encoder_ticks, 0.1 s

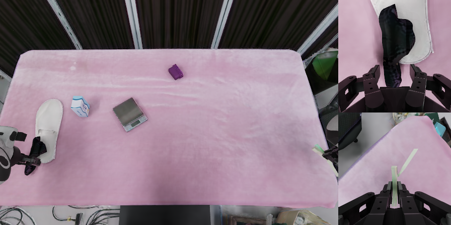R joints 2 9 -40 -137 10 143 37, 399 -556 130, 0 0 -100, -80 59 0, 9. L joints 41 11 0 -152 0 163 0, 315 524 33, 0 -1 -100, -5 -100 1, 53. Camera 220 -14 861, 38 2 -93, 7 -100 0
2073,2155,1598,494,2158,3677,2470,9,2517,2176,2043,316,2044,3907,2042,53

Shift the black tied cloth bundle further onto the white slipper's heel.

2073,2155,1598,494,2158,3677,2470,0,2516,2189,2046,329,2042,3908,2033,13
